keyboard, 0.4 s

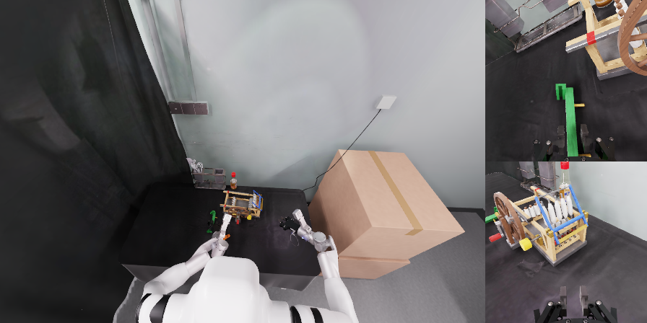R 267 1085 542, -61 42 68, 74 0 67, 17. L -153 1170 555, -24 51 83, 87 48 -5, 22. Camera 1213, 2 73 69, 100 -3 0

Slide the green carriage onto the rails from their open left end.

L> a7 f19 w28 e1
